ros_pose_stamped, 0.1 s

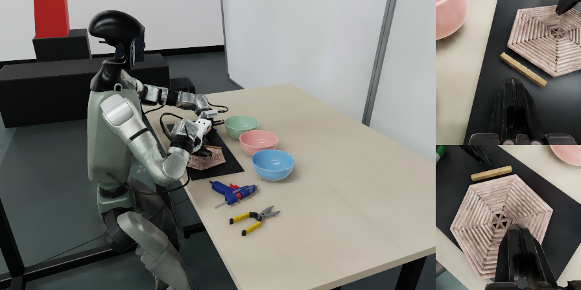R 251 -12 35, 50 45 -74, 67 -74 0, 0. L 311 103 15, 8 -80 -59, -99 -12 2, 0. Camera 7 -1029 628, 24 85 -47, 96 -28 -1
right_pose: {position: {x: 0.2515, y: -0.0120, z: 0.0353}, orientation: {x: -0.871, y: -0.335, z: -0.335, w: 0.127}}
right_gripper: {position: 0.0000}
left_pose: {position: {x: 0.3113, y: 0.1028, z: 0.0150}, orientation: {x: 0.672, y: -0.587, z: 0.331, w: 0.308}}
left_gripper: {position: 0.0000}

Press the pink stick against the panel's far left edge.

right_pose: {position: {x: 0.2466, y: -0.0069, z: 0.0325}, orientation: {x: -0.870, y: -0.339, z: -0.331, w: 0.135}}
left_pose: {position: {x: 0.3130, y: 0.1021, z: 0.0173}, orientation: {x: 0.668, y: -0.589, z: 0.335, w: 0.307}}
